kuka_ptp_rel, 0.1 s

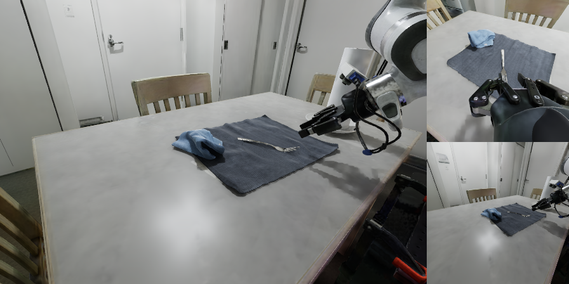R joints 32 13 -46 -159 129 134 18, 431 -40 79, 68 32 -66, 43 -90 1, 49. Camera 188 516 310, 67 -58 -46, -64 -77 5

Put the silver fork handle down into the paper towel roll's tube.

PTP_REL {A1 -0.13, A2 -0.02, A3 0.14, A4 -0.05, A5 0.03, A6 0.02, A7 -0.06}
GRIP(48.9)
